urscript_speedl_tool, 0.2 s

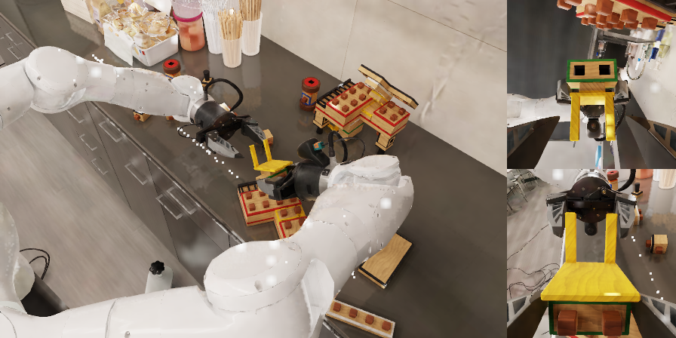R 39 667 521, -62 55 55, 75 22 62, 63. L -4 654 579, 64 -10 -76, 76 20 61, 63. Camera 807, 0 78 63, 100 0 0

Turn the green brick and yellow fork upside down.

speedl(in_tool([0.000, 0.000, 0.000, 0.00, 0.00, 0.00]), a=5) # right
rq_move(182) # right
speedl(in_tool([0.003, 0.000, -0.028, 0.00, 0.00, 0.00]), a=5) # left
rq_move(39) # left
